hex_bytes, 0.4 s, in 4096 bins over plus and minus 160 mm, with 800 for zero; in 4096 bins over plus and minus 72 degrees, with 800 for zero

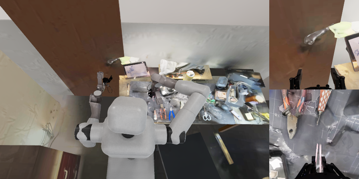R 162 1162 559, 0 100 -2, -98 -1 -21, 14. L -245 1110 740, 17 31 94, 98 0 -18, 70. Camera 1217, 0 88 48, 100 0 0

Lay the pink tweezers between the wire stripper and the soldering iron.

B033BA78078773C85BFFF800800800800800800000
